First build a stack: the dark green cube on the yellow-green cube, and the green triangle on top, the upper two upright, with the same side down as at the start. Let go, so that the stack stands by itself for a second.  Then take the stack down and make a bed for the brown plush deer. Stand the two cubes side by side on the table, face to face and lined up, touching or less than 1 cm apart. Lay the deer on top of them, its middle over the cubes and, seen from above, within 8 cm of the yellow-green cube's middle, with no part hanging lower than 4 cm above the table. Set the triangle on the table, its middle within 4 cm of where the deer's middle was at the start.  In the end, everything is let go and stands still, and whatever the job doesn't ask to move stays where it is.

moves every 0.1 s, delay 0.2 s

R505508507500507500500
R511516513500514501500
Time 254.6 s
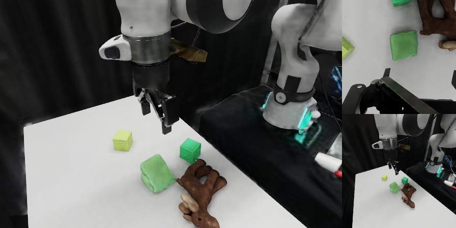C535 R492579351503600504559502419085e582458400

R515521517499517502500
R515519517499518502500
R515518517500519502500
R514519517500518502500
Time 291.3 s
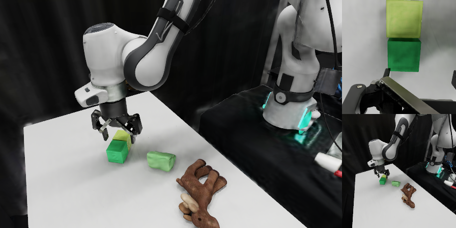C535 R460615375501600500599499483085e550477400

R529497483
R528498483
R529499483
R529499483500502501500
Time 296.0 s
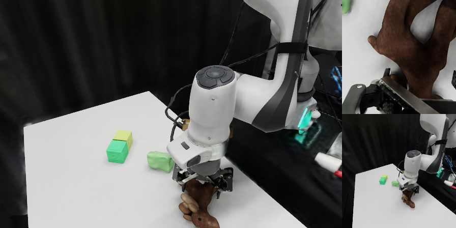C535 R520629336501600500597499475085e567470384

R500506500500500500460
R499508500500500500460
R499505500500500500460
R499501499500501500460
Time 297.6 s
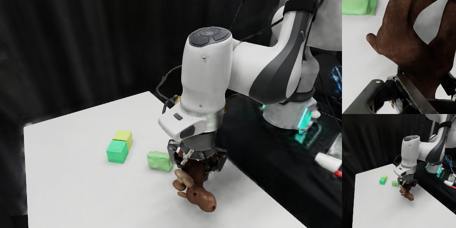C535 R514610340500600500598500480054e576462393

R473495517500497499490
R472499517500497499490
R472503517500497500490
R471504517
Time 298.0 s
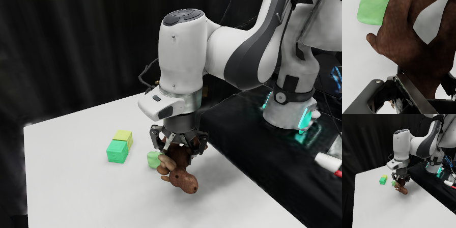C535 R504605347500600500599500484054e576461397

R471503517500498500490
R470503517500497499490
R471503518500497499490
R471503517
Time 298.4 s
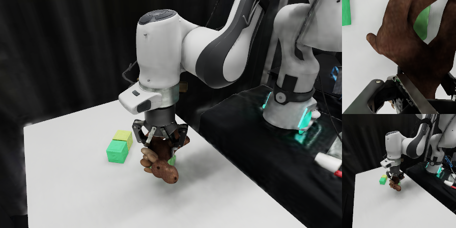C535 R490606356500600500599500488053e570464397

R472503517500498500490
R472503516500497499490
R471503516500497499490
R471502517500497499490
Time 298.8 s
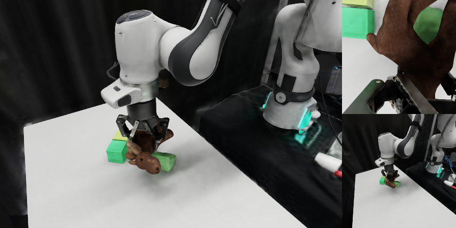C535 R479607363500600500600500491053e563467399

R471503517
R472503517499498499490
R483502509
R485503508500498500490
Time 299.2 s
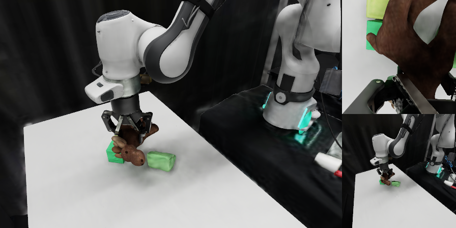C535 R468608370500600500600500494053e558471400

R486502507
R481504510
R488503508500499499490
R492503503
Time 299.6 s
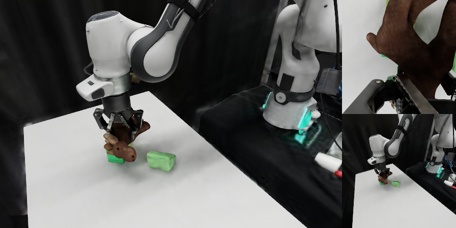C535 R461609374500600500600501496053e554474401

R493503503
R492505505499499500490
R493505505
R494503502
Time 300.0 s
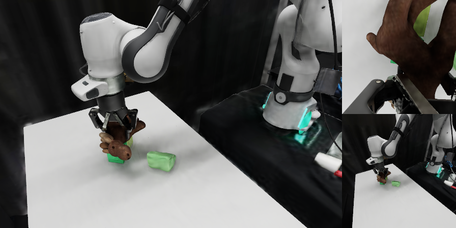C535 R457611377500600501600500497053e551476401

R494503501
R494504502500499499490
R494504503
R496502501
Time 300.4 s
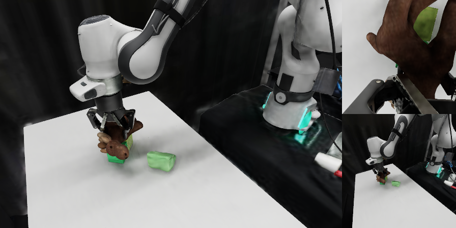C535 R455611378500600500600500498053e550477402

hold
hold
hold
R501504500
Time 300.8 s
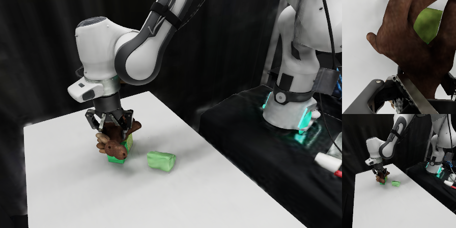C535 R454612379500600500600500498053e549479402

R501508501
R500510501
R499509501
R499504501
R499504501
R499506501
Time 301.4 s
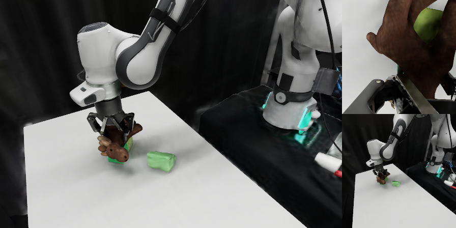C535 R455616379501600500600499498053e547480402

R499508500
R499505500499500501533
R499501500500500501533
R499500500500500500533
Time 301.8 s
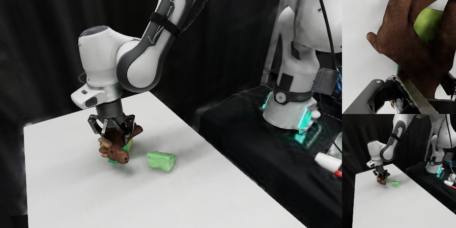C535 R455618379501600500600499498053e547481402

R500500500500500500525
R500500500500500500517
R500501500500500500509
hold
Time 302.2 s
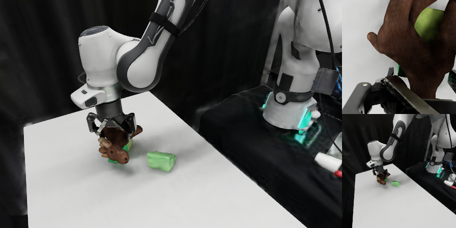C535 R455618379501600500600499499085e547481402

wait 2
R500486500
R500472500
R508463499500501500500
R516465497500503499500
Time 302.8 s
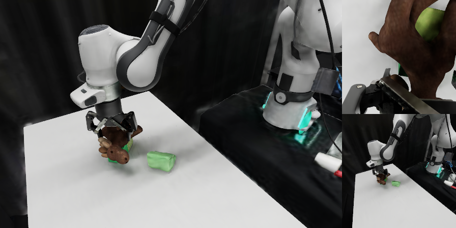C535 R454615379500600500600500499085e548480402

R526482495500504499500
R530492493500504499500
R534500492499505500500
R532500492499505501500
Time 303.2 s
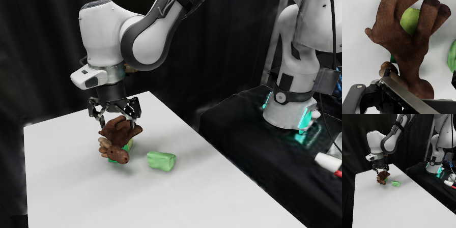C535 R461603378501600500600499494085e556472403

R533499494500505501500
R532500493500505500500
R532503493500504500500
R531505494500504500500
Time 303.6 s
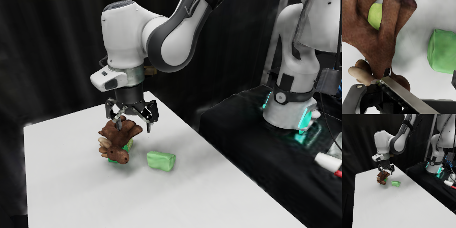C535 R474604375500600500599500487085e563467403

R519503496500503500500
R515505497500503500500
R514508497500503500500
R518511496500503500500
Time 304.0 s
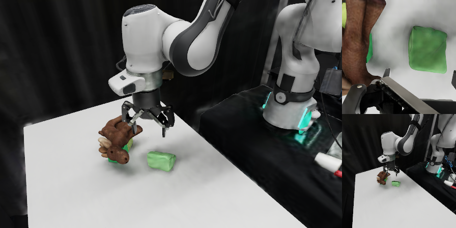C535 R484606372501600500598499482085e568464402

R511505497
R505504500
R503506501500501500500
R504509500500502500500
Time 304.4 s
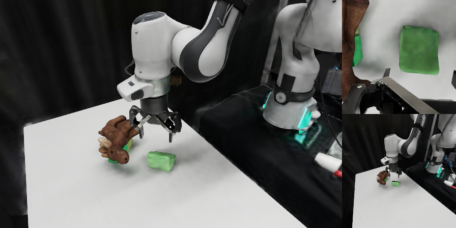C535 R489609371501600499598499479085e569464401

R503508499
R503507499
R503507500501501501500
R502507500
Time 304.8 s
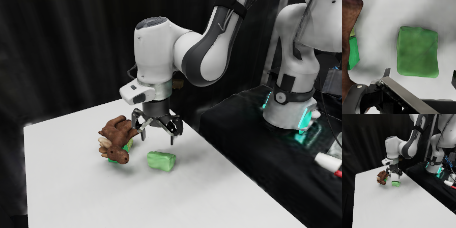C535 R490612371501600499597499477085e567464401

R502505499500501500500
R501502500
hold
hold
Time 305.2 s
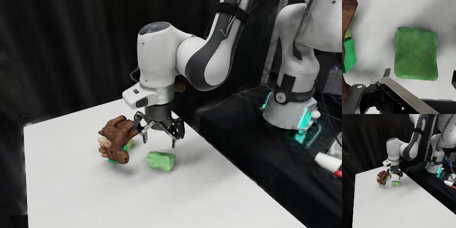C535 R491614371500600500597500476085e566465400

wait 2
R500510500
R500519500
R499517500
R498513501
